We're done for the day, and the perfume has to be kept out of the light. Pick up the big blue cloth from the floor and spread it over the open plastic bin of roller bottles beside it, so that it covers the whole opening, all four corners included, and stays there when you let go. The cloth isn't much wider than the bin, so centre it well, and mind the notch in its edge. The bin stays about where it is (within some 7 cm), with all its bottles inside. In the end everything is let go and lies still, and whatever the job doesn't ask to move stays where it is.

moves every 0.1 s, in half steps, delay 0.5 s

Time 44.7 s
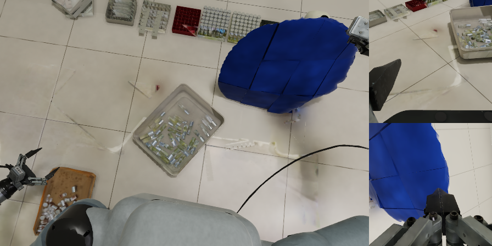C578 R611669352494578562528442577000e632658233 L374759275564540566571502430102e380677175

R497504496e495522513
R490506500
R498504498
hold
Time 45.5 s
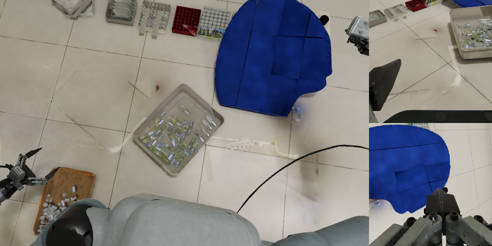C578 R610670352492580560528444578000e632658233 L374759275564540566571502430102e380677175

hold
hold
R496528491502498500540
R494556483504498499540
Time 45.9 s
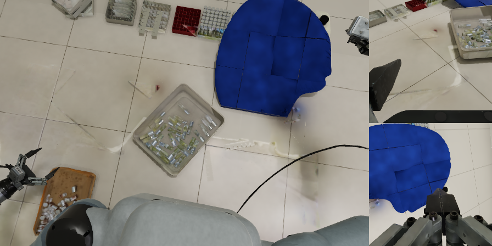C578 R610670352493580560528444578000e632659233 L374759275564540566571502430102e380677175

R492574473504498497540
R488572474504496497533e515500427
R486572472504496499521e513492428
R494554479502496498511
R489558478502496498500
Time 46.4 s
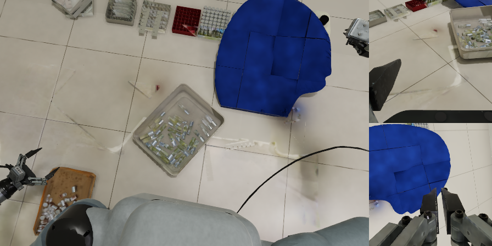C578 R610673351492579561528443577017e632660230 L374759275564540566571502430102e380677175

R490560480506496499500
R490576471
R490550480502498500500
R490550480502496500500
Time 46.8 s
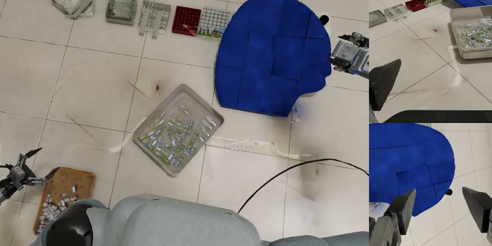C578 R609686347492577563526440576059e635661217 L374759275564540566571502430102e380677175

R489558478504496499500
R490576471502496500500
R489552478
R492552479502498500500
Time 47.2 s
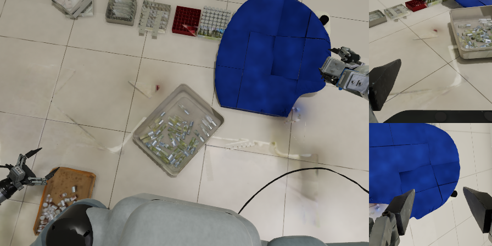C578 R607698343491575565525438574060e635660208 L374759275564540566571502430102e380677175

R490558480506496499500
R487580468502496498500
R489556476
R487554478502496500500
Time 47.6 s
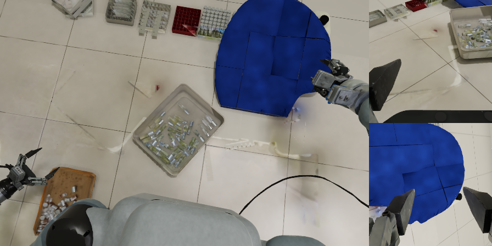C578 R606709340490573567523436573060e636658201 L374759275564540566571502430102e380677175

R490560480506496499500
R490580470502496500500
R491552477
R494550479500498500500
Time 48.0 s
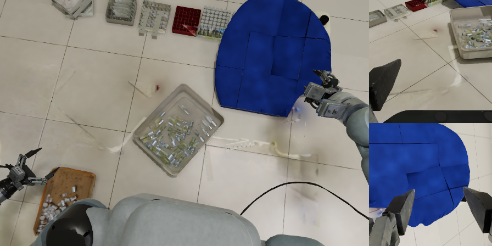C578 R604721335489572569521434572060e635655196 L374759275564540566571502430102e380677175

R494556481506498499500
R490578470502496500500
R493552477
R496550482502500500500
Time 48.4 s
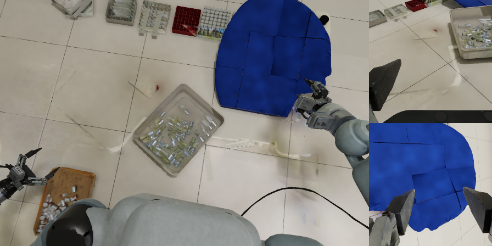C578 R603731332488569571519431570060e635654195 L374759275564540566571502430102e380677175

R494558483506498499500
R490580470502496502500
R495556478
R498556480502500500500
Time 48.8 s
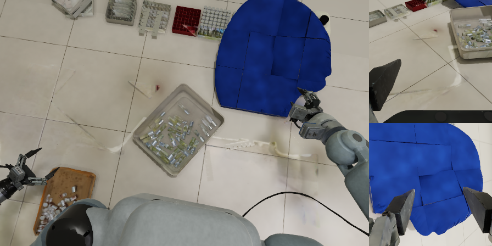C578 R601742329487568573517429569060e635654194 L374759275564540566571502430102e380677175

R494560481506498499500
R490578470502496500500
R497552478
R499550484502500500500e495532497
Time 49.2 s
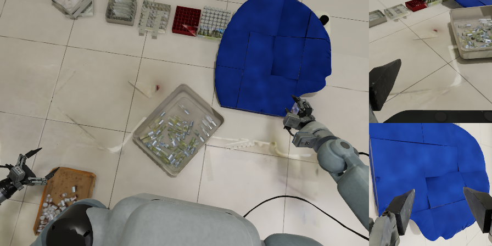C578 R600753325485565574516427567060e635657195 L374759275564540566571502430102e380677175

R497558486506498499500e491544498
R493578477504498501500
R501552485
R500554490500500500500
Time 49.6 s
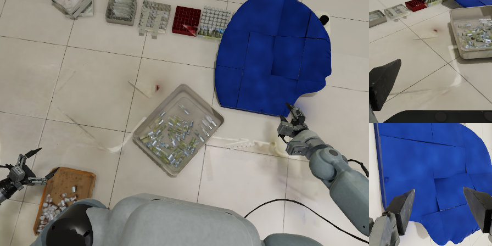C578 R598765321484563576514425565060e635662196 L374759275564540566571502430102e380677175

R497562495502498500500
R496580491502498500500
R502554491
R504552499
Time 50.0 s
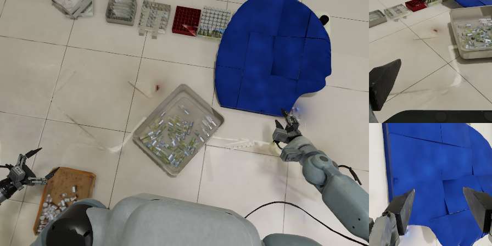C578 R597776319483560578513423563060e633669197 L374759275564540566571502430102e380677175

R500560508
R496576509
R503552505
R506550511
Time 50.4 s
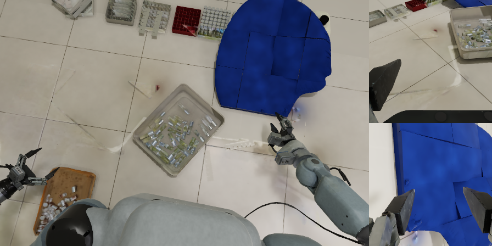C578 R596788317482559579512422562060e631678199 L374759275564540566571502430102e380677175

R505554515
R499558515
R506546511
R506528509e482528504
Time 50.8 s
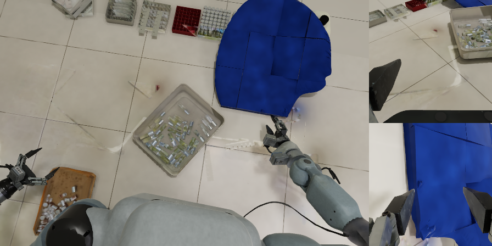C578 R594800318482559578512422562060e627687201 L374759275564540566571502430102e380677175

R506524507e484524501
R503522505
R503522505
R503516505
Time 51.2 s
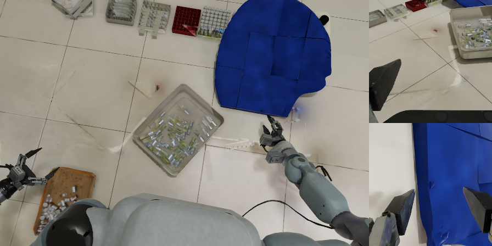C578 R594811321482559578512422562060e623696205 L374759275564540566571502430102e380677175

R501514506
R501514506
R499514506
R501512506
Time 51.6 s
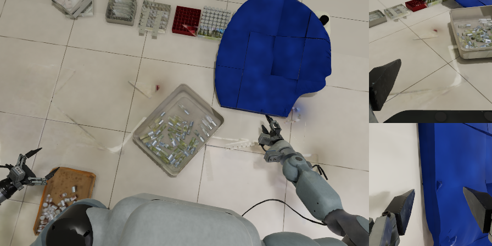C578 R594816322482559578512422562060e620701206 L374759275564540566571502430102e380677175

R501506504
hold
R501498504
R501498504
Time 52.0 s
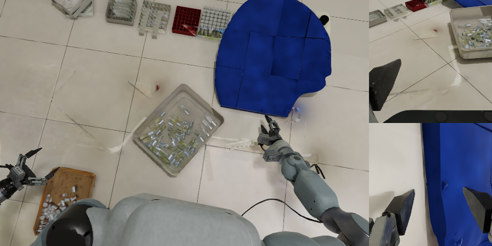C578 R594818323482559578512422562060e618703207 L374759275564540566571502430102e380677175

hold
hold
hold
R496508519
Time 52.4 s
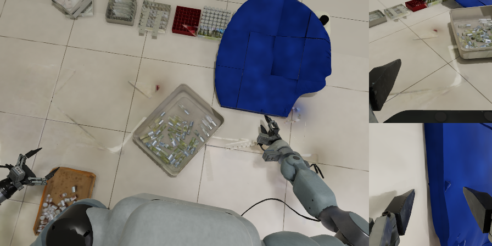C578 R594820323482559578512422562060e617704208 L374759275564540566571502430102e380677175

R492516539502500498500
R489520545
R495520536
R502516528502500498500
R503510516
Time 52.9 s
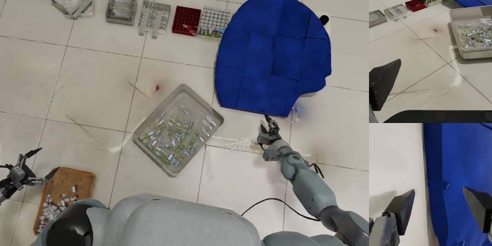C578 R594820324482559579512422561060e617704209 L374759275564540566571502430102e380677175

R502510510
R500510510
R499510515
R499510513
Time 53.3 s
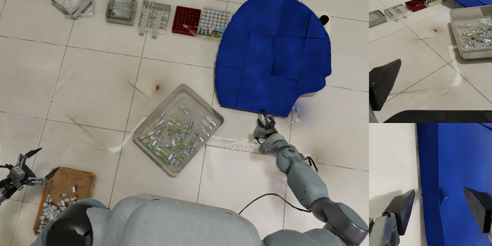C578 R592823332483558579511421561060e613709214 L374759275564540566571502430102e380677175

R502508508
R500508508
R500508510
R500508508
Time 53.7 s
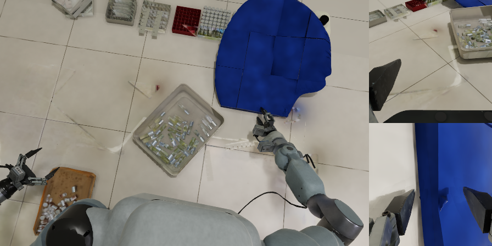C578 R591825334483558580511421560060e610711216 L374759275564540566571502430102e380677175

R503504504498500500460
R504502499498500500460
R502500500500500500460
R502500500500500500469
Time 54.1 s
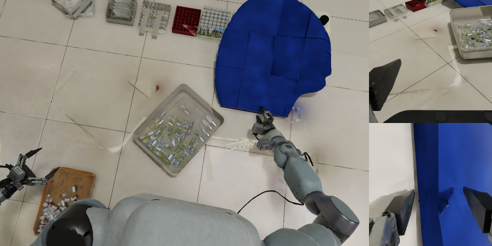C578 R591826336483558580511421560060e609712218 L374759275564540566571502430102e380677175

R504502499500500500480
R504502499500500500485
R502502500500500498486
R502500500500500498486
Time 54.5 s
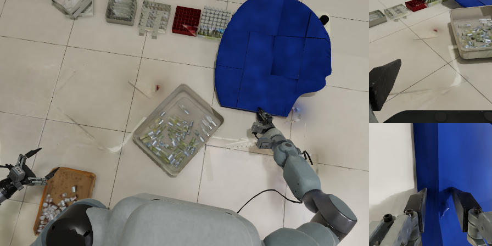C578 R591827337482558579511421560021e608713220 L374759275564540566571502430102e380677175

hold
hold
hold
hold
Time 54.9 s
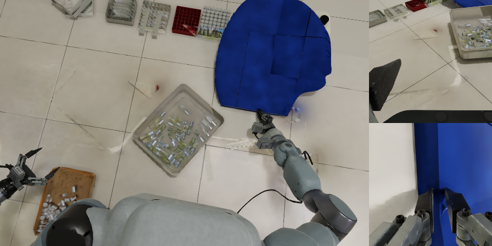C578 R591827337482558579511421560015e608713220 L374759275564540566571502430102e380677175

R498486498498500502490
R498474498496500503490
R490452500493500506490
R480438504492500510490
R467416509489498515490
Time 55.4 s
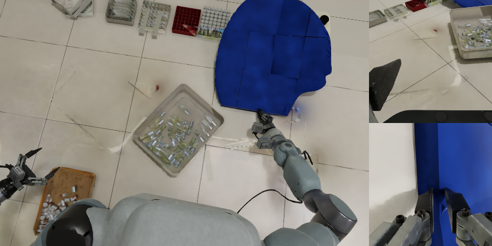C578 R591827337483558579510421560015e608712219 L374759275564540566571502430102e380677175

R458404513485498517490
R457404519487498515500
R456420515489498515500
R500500500500500500500
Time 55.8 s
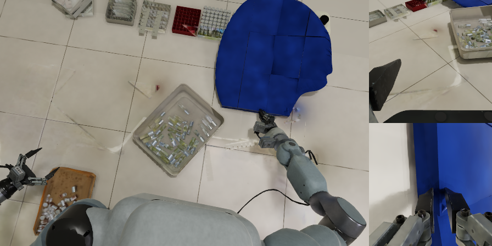C578 R592822336482562576512425564014e613708217 L374759275564540566571502430102e380677175

R500500500500500500500
R495508487493500504500
R489482508
R495492507
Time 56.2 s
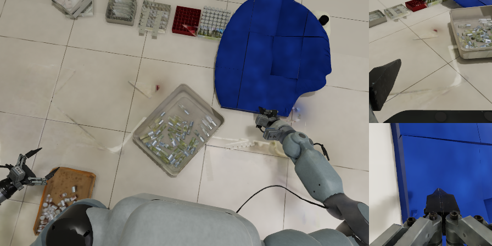C578 R586807337475569568519434573000e620700215 L374759275564540566571502430102e380677175

R494496501
R495496503
R496498503
hold
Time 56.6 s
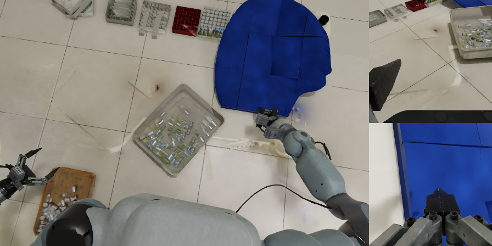C578 R586806336475570567520436574000e621699215 L374759275564540566571502430102e380677175

hold
hold
hold
hold
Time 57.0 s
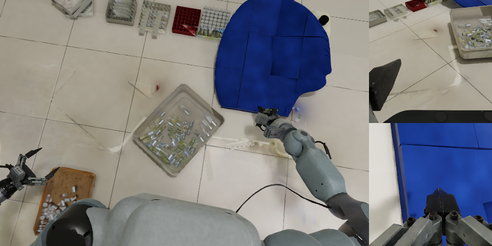C578 R585805336474570567520436574000e621698215 L374759275564540566571502430102e380677175

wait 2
R521508492505502495540
R539516484511502492540
R559530469514502489540
R568534465516504487533
R557530468510504490520
R555530470512504489511
R562530475518504486500
R553536470512502487500
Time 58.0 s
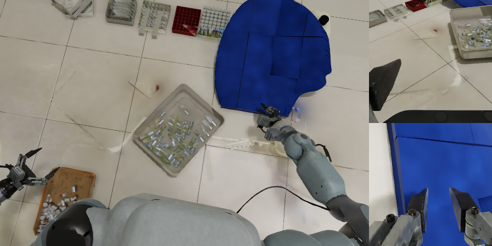C578 R589806336477566572519430569034e621699213 L374759275564540566571502430102e380677175

R543540479508504490500
R539536492509504492500
R533538491505504495500
R535532491505504495500
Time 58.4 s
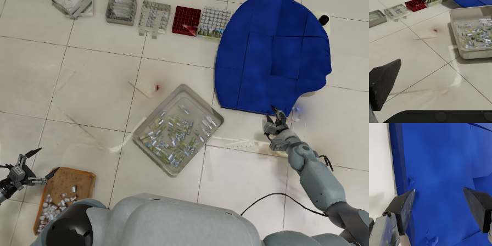C578 R601810332484558580515421560059e620700210 L374759275564540566571502430102e380677175

R523520493
R515522495502502498500
R512518498502502498500
R508518500502502498500
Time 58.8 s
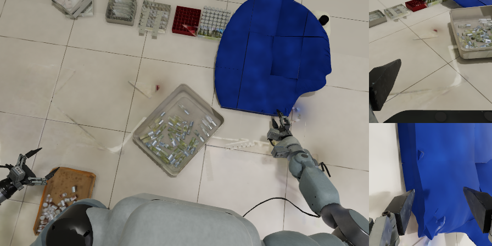C578 R609817329489552584511416553060e616705210 L374759275564540566571502430102e380677175

R511514502504502497500
R509514502
R508516500502500498500
R509512502501500496500
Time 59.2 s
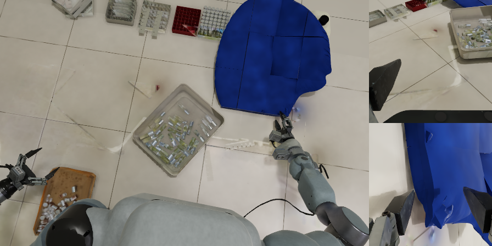C578 R613821329492550586511415551060e613709211 L374759275564540566571502430102e380677175

R506508501
R504504499
hold
hold
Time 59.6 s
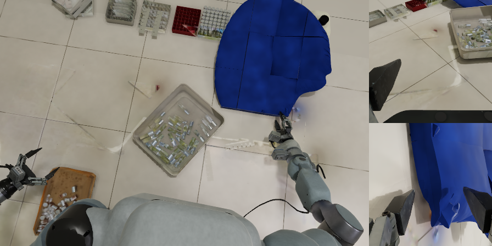C578 R614823329493548587510413549060e610711213 L374759275564540566571502430102e380677175

hold
hold
hold
hold
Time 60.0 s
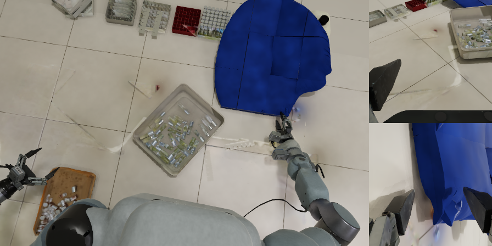C578 R615825329494548587509413549060e609713214 L374759275564540566571502430102e380677175

R499502504
R498506511
R498508511
R500508510
R502510510
R500508510
R501508506
R503506504
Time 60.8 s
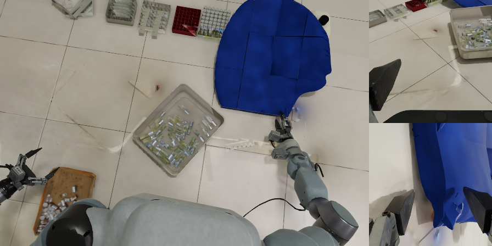C578 R615826330494548587509413549060e608713215 L374759275564540566571502430102e380677175

R502506502
R500506502
R500506502
R500506502
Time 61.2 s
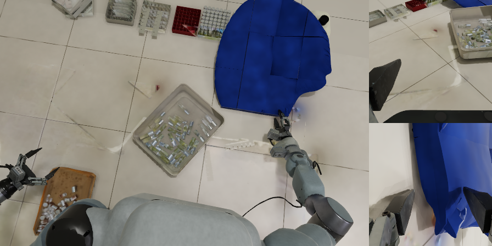C578 R614827332494548587509413549060e606715218 L374759275564540566571502430102e380677175

R500504500
hold
hold
hold
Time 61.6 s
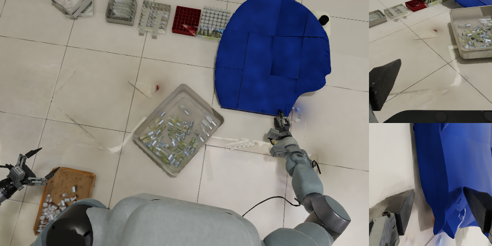C578 R615828333494548587509413549060e605716219 L374759275564540566571502430102e380677175

hold
hold
hold
hold
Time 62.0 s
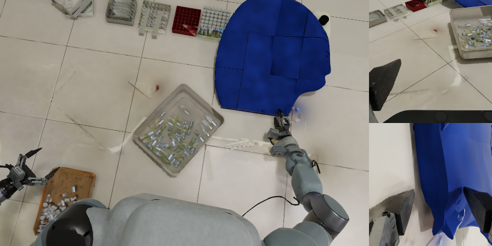C578 R615828334494548588509413548060e604716220 L374759275564540566571502430102e380677175

R500500500
hold
hold
R500498500
R500496498
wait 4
R502486510500502500526
R504474518500502500526
R502478520502500502519
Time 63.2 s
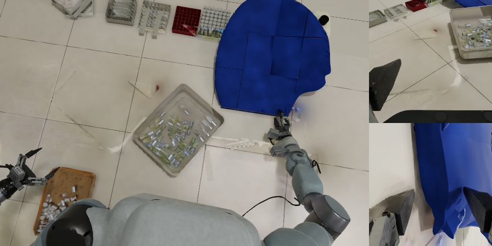C578 R615828333494549587509413549060e605716219 L374759275564540566571502430102e380677175

R500490518502500502505
R502498520
R505498523
R504496518
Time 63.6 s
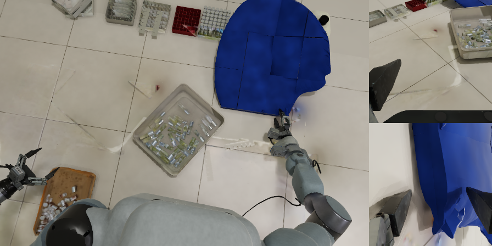C578 R615827334495549587509413549074e605715219 L374759275564540566571502430102e380677175

R503498516
R503500516
R502498518
R504496518
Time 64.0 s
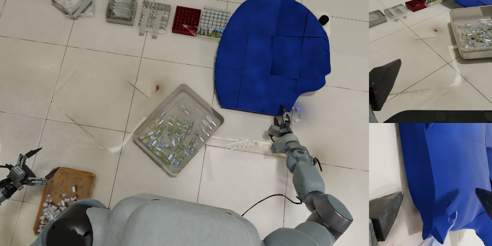C578 R615826337494549587510413549086e606715220 L374759275564540566571502430102e380677175

R504496518
R502496518
R501496512
R501496506
